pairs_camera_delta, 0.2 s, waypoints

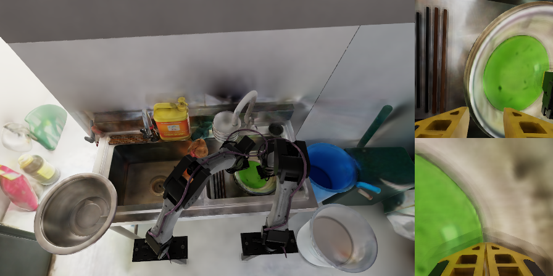R 311 179 1146, 20 32 93, 95 -29 -11, 0. L 141 129 1030, 21 27 94, 96 -26 -13, 27. Camera 1140, -2 -53 -85

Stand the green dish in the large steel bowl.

R: position x=-2 y=+22 z=+6 rotation rx=-3.3 ry=-1.1 rz=+3.0 | L: rotation rx=+0.0 ry=+0.1 rz=+0.0 grip=-1
